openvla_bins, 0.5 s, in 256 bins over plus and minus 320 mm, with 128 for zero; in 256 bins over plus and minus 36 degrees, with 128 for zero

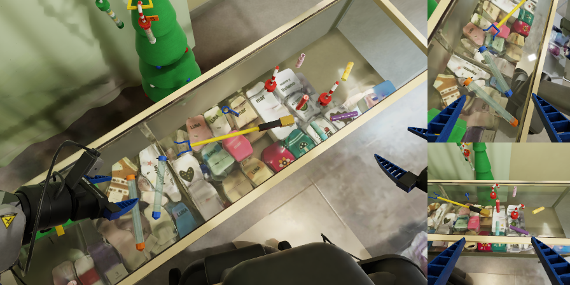R 412 7 685, -49 -49 72, 80 -57 16, 102. L -231 119 747, 54 -3 84, 77 42 -48, 102. Camera 910, 0 -25 -97

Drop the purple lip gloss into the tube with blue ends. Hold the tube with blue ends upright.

128 128 128 128 128 128 255 142 124 138 105 120 118 255
